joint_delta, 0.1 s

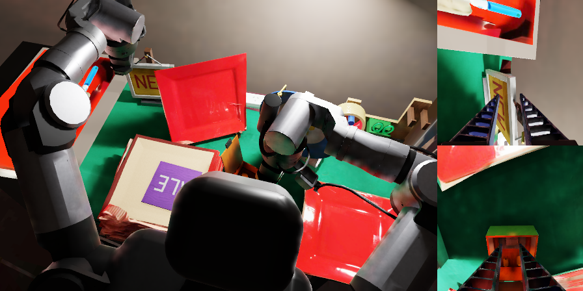R joints -106 -54 76 -101 -104 83 91, 361 -65 46, 1 1 -100, -95 32 -1, 28. L joints 45 160 38 -54 129 62 -18, 583 392 180, 42 29 -86, 88 12 46, 34. Camera -76 -40 843, 55 13 -83, 24 -97 0

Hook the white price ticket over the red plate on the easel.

R516506512490518483506501 L428447489396471475500538
